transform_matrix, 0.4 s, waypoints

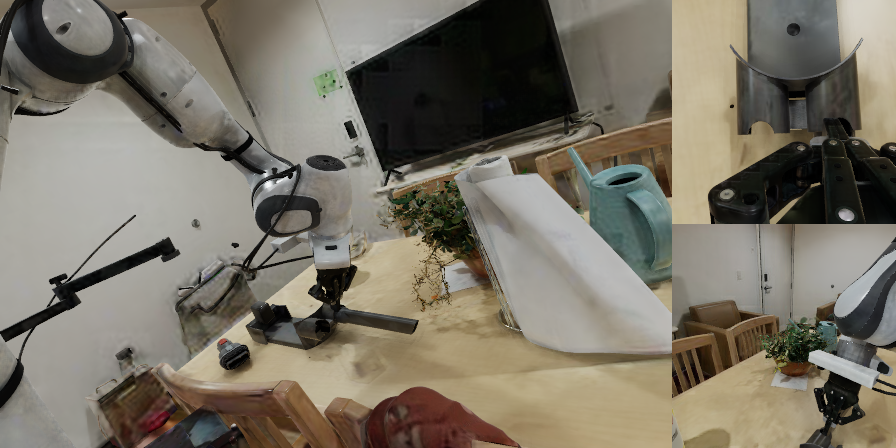R 522 252 74, -8 48 -88, 99 14 -2, 0. Camera 163 -553 433, 47 86 -22, 76 -52 -39
matrix: -0.110 0.991 -0.082 0.522 0.869 0.136 0.475 0.252 0.482 -0.019 -0.876 0.074; gripper: 0.000

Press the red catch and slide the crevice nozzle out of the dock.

matrix: -0.109 0.992 -0.064 0.529 0.866 0.126 0.483 0.234 0.488 -0.003 -0.873 0.059
